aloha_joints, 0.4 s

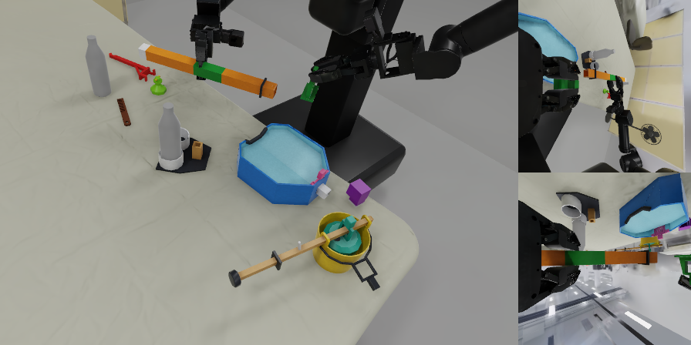R joints 16 -42 8 -107 60 -32 -11, 402 -125 237, 64 77 -8, 8 5 100, 33. L joints -1 118 -65 -152 43 -25 7, 198 132 310, 41 -76 -50, -86 -50 6, 20. Camera 989 687 865, -52 -46 -72, -75 65 13
[-0.016, 2.068, -1.135, -2.653, 0.759, -0.435, 0.118, 0.24, 0.288, -0.736, 0.135, -1.864, 1.052, -0.551, -0.183, 0.40]

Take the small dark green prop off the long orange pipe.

[0.046, 1.982, -1.106, -2.708, 0.675, -0.327, 0.228, 0.00, 0.288, -0.736, 0.135, -1.864, 1.052, -0.551, -0.183, 0.00]
